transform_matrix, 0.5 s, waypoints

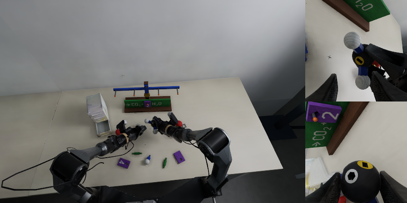R 357 -58 79, 62 49 -61, -39 -48 -79, 49. L 312 26 115, 55 -63 -56, 5 -64 77, 43. Camera -87 -25 983, 56 -3 -83, -9 -100 -3
right matrix: 0.681 -0.388 0.622 0.357 -0.724 -0.482 0.493 -0.058 0.109 -0.786 -0.609 0.079; gripper: 0.049
left matrix: 0.836 0.054 0.546 0.312 0.449 -0.637 -0.626 0.026 0.314 0.769 -0.557 0.115; gripper: 0.043

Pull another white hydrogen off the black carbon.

right matrix: 0.544 -0.549 0.635 0.367 -0.833 -0.260 0.489 -0.041 -0.104 -0.795 -0.598 0.086; gripper: 0.005
left matrix: 0.847 0.051 0.529 0.304 0.461 -0.567 -0.683 0.019 0.265 0.822 -0.504 0.116; gripper: 0.044
